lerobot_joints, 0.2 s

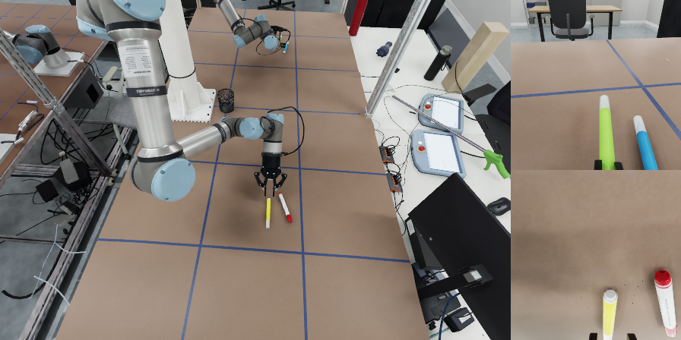R joints 41 -79 99 -109 91 -39, 453 -581 61, 0 -69 -73, 100 -1 0, 31. L joints -33 -108 -91 -65 -75 -143, 473 580 48, 17 85 -50, 98 -19 1, 15. Camera 420 -1129 1010, -3 57 -82, 100 6 1
{"right_j1.pos": 40.7, "right_j2.pos": -78.6, "right_j3.pos": 98.8, "right_j4.pos": -109.4, "right_j5.pos": 90.9, "right_j6.pos": -39.5, "right_grip.pos": 35, "left_j1.pos": -33.1, "left_j2.pos": -107.9, "left_j3.pos": -90.8, "left_j4.pos": -65.0, "left_j5.pos": -75.2, "left_j6.pos": -142.7, "left_grip.pos": 17}

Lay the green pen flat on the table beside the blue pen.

{"right_j1.pos": 40.7, "right_j2.pos": -78.6, "right_j3.pos": 98.8, "right_j4.pos": -109.4, "right_j5.pos": 90.9, "right_j6.pos": -39.5, "right_grip.pos": 35, "left_j1.pos": -32.4, "left_j2.pos": -108.9, "left_j3.pos": -87.4, "left_j4.pos": -67.3, "left_j5.pos": -75.4, "left_j6.pos": -143.5, "left_grip.pos": 0}
